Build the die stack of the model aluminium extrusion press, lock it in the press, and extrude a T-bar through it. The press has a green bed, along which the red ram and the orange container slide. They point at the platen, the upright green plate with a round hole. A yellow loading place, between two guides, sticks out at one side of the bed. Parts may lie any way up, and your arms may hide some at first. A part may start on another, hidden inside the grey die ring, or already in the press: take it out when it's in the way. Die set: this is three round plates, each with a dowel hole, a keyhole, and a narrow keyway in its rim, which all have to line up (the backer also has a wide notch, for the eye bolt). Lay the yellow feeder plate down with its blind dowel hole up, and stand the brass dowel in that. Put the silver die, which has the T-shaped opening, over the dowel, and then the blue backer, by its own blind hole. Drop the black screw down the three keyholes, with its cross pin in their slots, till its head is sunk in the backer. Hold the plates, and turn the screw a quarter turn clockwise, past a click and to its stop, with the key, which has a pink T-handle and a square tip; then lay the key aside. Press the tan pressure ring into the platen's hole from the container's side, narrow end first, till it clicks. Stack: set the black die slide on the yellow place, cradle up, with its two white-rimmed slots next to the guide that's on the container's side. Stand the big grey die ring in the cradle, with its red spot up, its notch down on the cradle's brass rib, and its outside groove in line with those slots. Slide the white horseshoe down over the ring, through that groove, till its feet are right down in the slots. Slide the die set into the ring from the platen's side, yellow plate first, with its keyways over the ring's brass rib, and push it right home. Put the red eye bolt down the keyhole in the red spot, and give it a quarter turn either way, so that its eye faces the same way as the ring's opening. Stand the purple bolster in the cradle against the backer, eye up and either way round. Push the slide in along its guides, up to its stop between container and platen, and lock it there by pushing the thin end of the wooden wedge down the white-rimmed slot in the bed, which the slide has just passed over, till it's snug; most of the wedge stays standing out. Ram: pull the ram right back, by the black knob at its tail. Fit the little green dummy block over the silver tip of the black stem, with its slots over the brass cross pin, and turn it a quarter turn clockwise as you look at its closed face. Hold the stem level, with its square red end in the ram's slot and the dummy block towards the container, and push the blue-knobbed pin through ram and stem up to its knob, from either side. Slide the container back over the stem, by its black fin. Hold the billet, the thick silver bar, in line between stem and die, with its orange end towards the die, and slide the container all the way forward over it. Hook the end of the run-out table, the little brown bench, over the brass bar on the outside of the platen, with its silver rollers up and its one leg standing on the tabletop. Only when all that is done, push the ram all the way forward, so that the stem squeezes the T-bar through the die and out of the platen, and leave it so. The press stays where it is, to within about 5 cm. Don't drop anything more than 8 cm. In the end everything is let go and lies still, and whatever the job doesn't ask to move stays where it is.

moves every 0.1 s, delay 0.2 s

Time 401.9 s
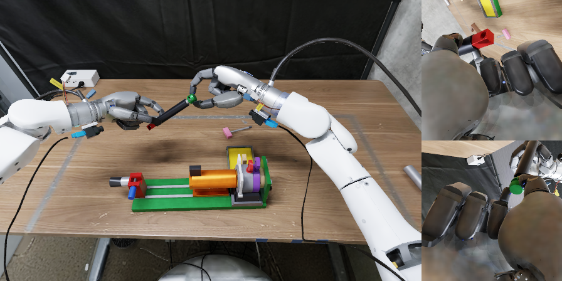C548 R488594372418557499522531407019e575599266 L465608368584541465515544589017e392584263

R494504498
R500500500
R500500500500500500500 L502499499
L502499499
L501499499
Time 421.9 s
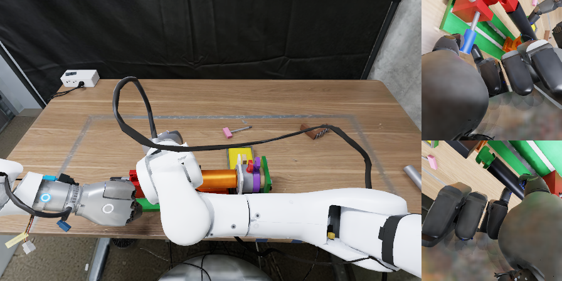C548 R466629342508600503500503400018e556589287 L445639325500574567600500500013e376564234

R500508499 L501501497
R499508498e497508490 L501501498
R499508498e498510488 L501501498
R500507497 L501501498
R500503499 L501501498
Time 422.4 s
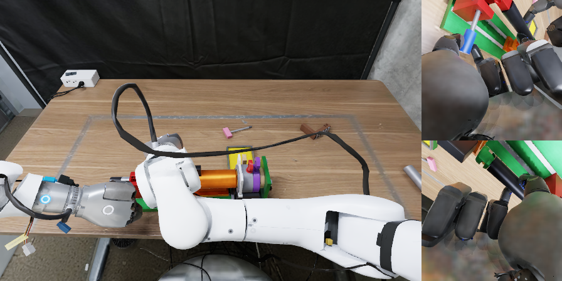C548 R465632342509600503499503400018e556591285 L445639324500574567600500500013e376564233

hold
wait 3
R500500500502501500490
R500501501
R500505498
R500504499
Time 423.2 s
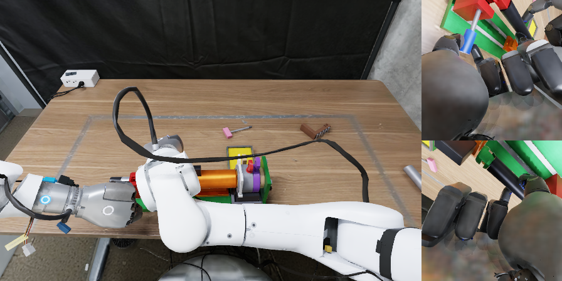C548 R466633342509600504498504400018e555592283 L445639324500574567600500500013e376564233

R500504499
R500504499e498506492
R500505500501500498490e497506492
R500507500
R500508499500501498490
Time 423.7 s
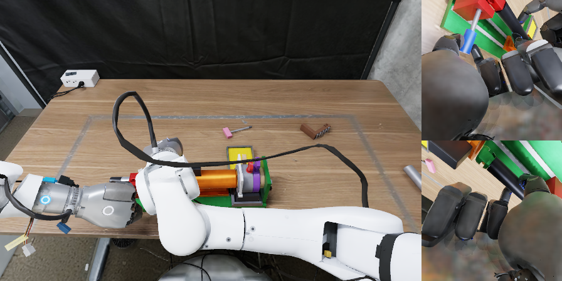C548 R465635342509599504499505400018e555593281 L445640324500574567600500500013e376564233

R501508500
R500500500
R500500500
hold
hold
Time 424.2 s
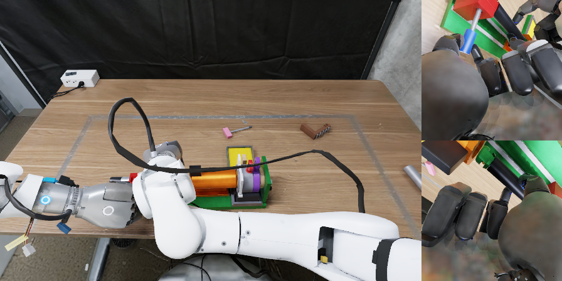C548 R465637341512599504498504400018e553594280 L445640324500574567600500500013e376564233

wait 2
R500501501
R499502501501500499490
R499502501
R499502501501500499490
hold
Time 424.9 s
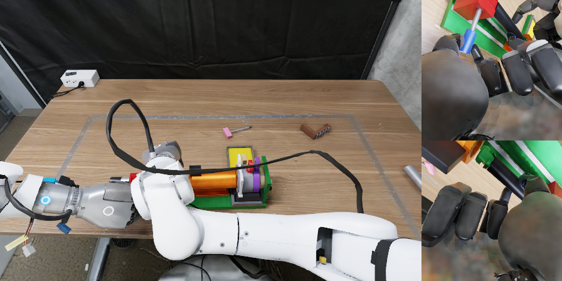C548 R465638341512599505498505400018e553594280 L445640324500574567600500500013e376564233

R500500500
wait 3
L500499502
L500499503
R500500500500500499490 L500499504
L500499504
